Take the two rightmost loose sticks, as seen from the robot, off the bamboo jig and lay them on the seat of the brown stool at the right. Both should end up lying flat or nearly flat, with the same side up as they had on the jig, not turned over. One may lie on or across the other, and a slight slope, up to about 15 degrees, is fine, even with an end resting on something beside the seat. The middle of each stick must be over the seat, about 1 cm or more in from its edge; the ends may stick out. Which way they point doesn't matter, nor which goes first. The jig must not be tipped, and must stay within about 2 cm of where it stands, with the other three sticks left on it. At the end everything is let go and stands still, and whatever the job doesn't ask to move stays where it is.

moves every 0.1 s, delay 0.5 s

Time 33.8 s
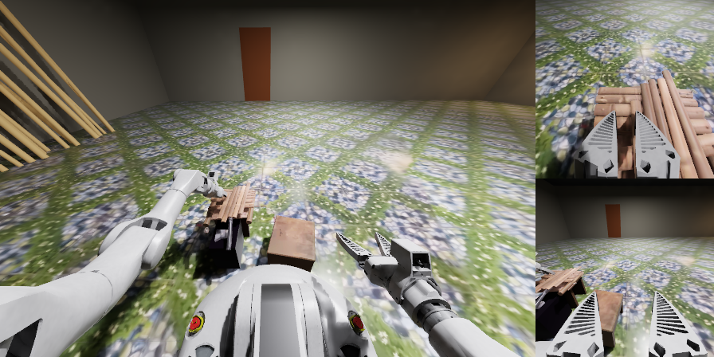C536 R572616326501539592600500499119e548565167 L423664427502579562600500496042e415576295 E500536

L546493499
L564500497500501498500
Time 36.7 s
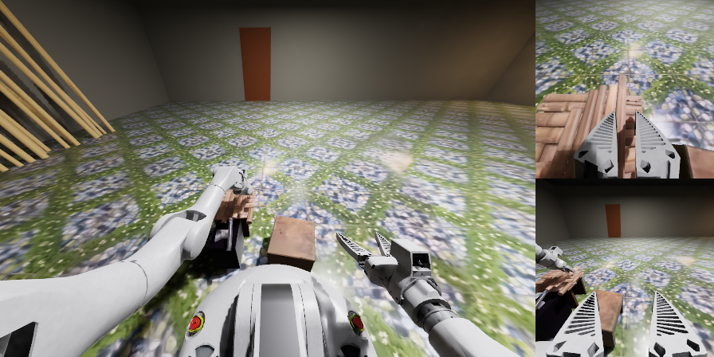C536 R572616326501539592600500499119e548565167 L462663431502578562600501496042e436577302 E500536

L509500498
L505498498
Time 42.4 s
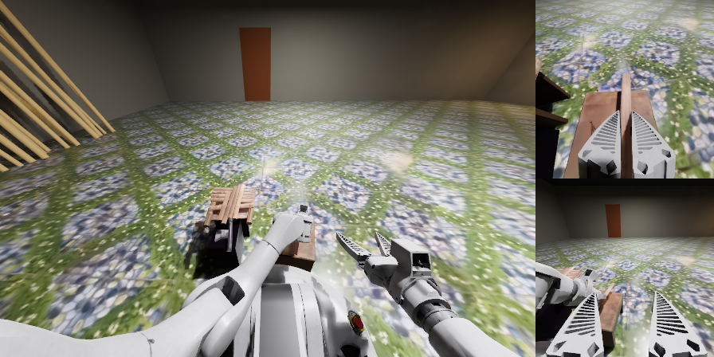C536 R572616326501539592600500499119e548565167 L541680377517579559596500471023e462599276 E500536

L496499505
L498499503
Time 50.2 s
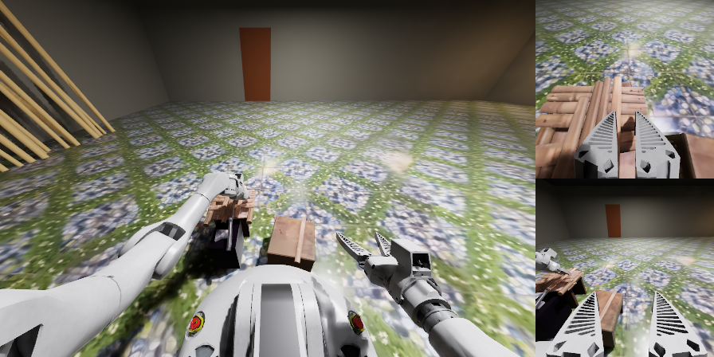C536 R572616326501539592600500499119e548565167 L460663423503578563600500495042e423580296 E500536

L485504499
L493508499
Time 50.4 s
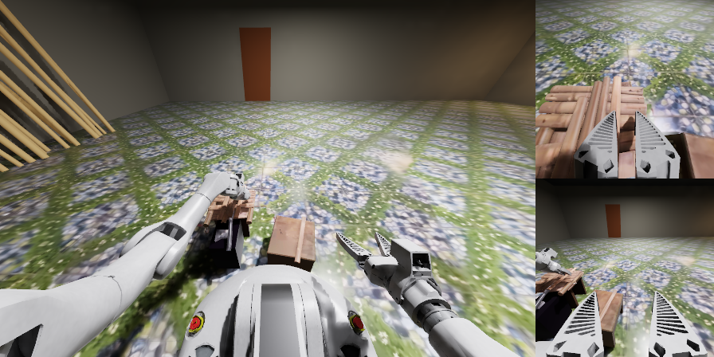C536 R572616326501539592600500499119e548565167 L460663423503578563600500495042e424580296 E500536

L498510499
L498510499
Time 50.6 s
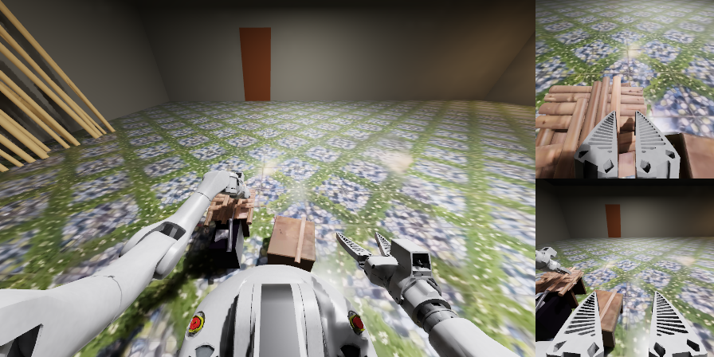C536 R572616326501539592600500499119e548565167 L459661423503578563600500495042e423580296 E500536

L499508499
L499507499
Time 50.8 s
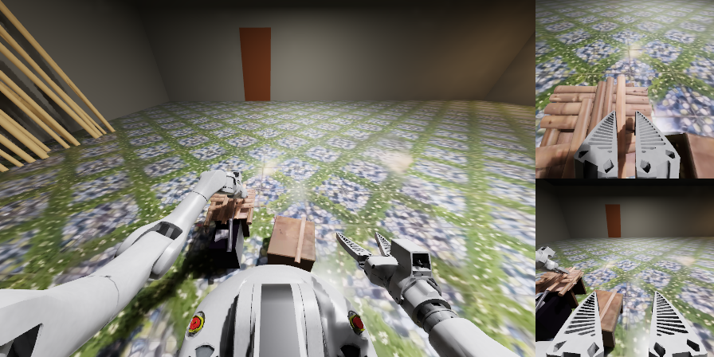C536 R572616326501539592600500499119e548565167 L455661423503578563600500495042e421580296 E500536

L500505499
L500503499
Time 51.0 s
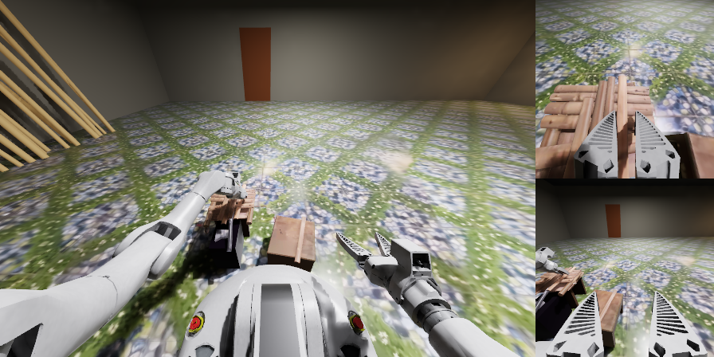C536 R572616326501539592600500499119e548565167 L455663423503578562600500494042e421579296 E500536

L500502499
L500502499
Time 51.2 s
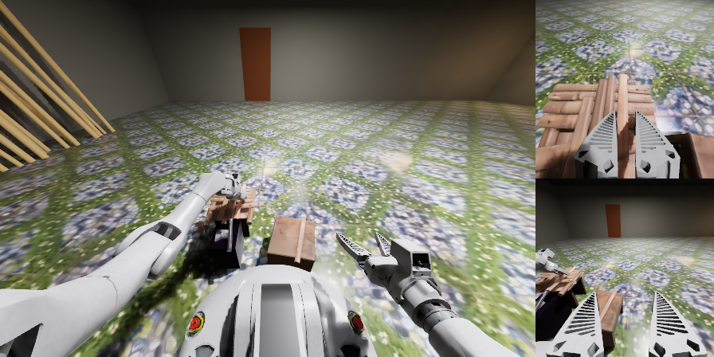C536 R572616326501539592600500499119e548565167 L455664424503578562600500495042e421579296 E500536

L500502499
L500502499
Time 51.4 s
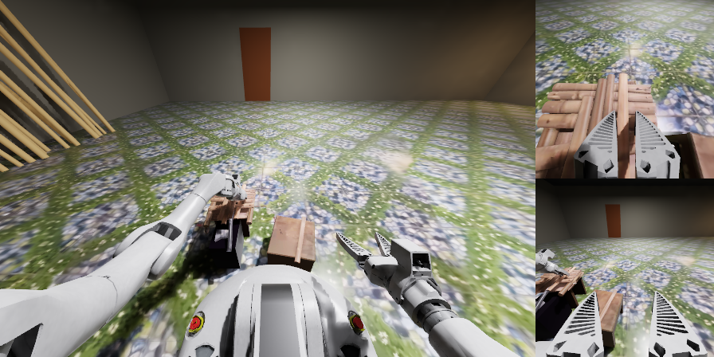C536 R572616326501539592600500499119e548565167 L455665424503578562600500495042e421579296 E500536

L500502499
hold
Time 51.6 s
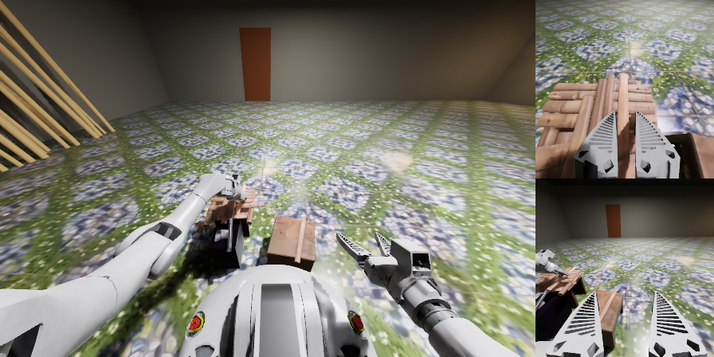C536 R572616326501539592600500499119e548565167 L454665423503578562600500495042e421580296 E500536

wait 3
L501500500500500500473
L501500500500500500473
L500500500500500500489
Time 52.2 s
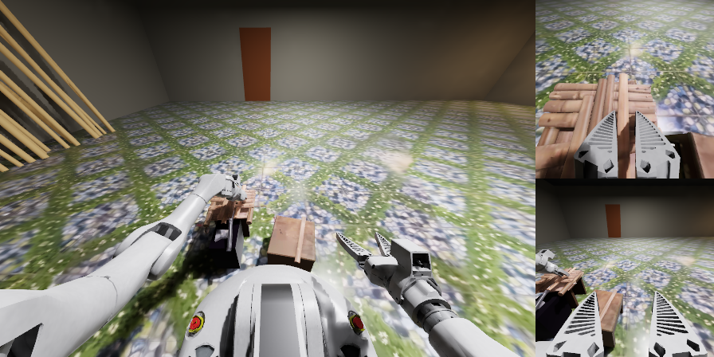C536 R572616326501539592600500499119e548565167 L454665423503578562600500495042e421580296 E500536

L500500500500500500492
L500500500500500500492
L500500500500500500492
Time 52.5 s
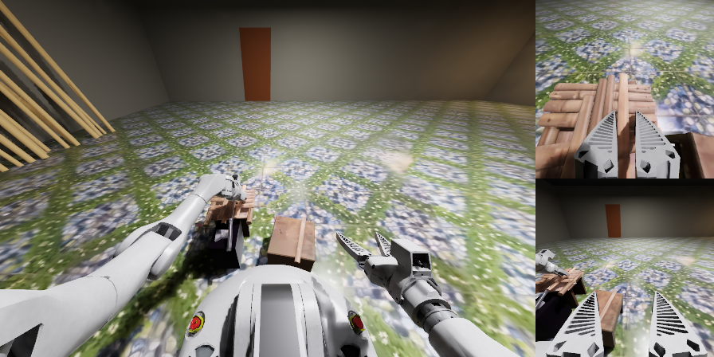C536 R572616326501539592600500499119e548565167 L455665423503578562600500495025e421580296 E500536

L500499500
L500497500
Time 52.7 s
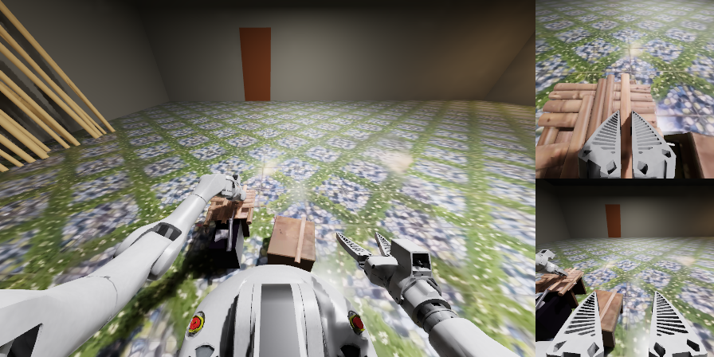C536 R572616326501539592600500499119e548565167 L455665423503578562600500495023e421580296 E500536

L500490500
L499484499
L504476497
L509470494
L525478486499502500490
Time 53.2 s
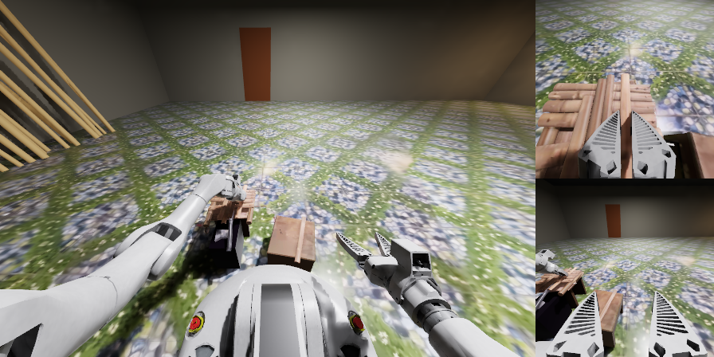C536 R572616326501539592600500499119e548565167 L455665423503578563600500494023e421580296 E500536

L538489478499504500490
L550499470499506500490
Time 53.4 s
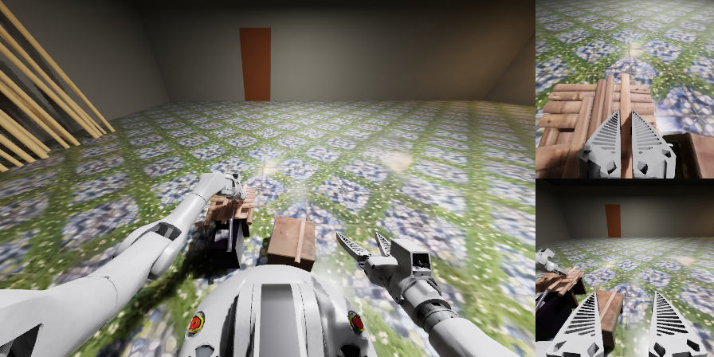C536 R572616326501539592600500499119e548565167 L455662423503578562600500494023e421580296 E500536

L556505466498506500490e516517490
L561508464498506499490e518516490
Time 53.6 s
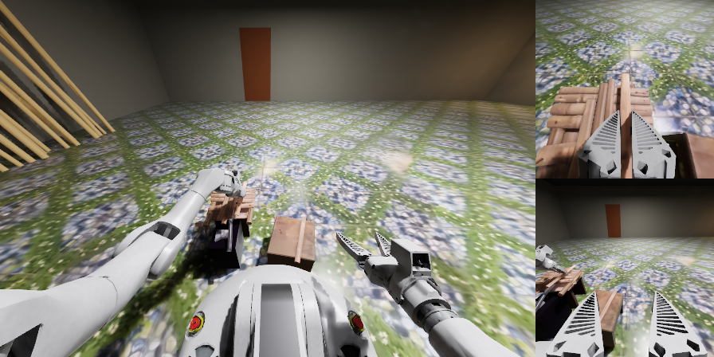C536 R572616326501539592600500499119e548565167 L456655422503578563600500495023e421580295 E500536

L559507465499506500490
L560507464499506500490
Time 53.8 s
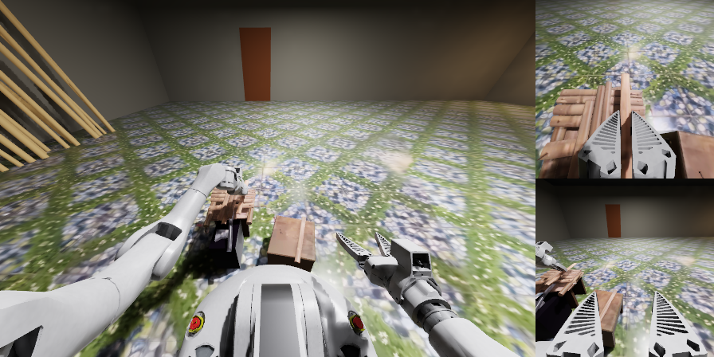C536 R572616326501539592600500499119e548565167 L463652419504578562600501493023e423583294 E500536

L562507463498506499490
L560511464498507499490
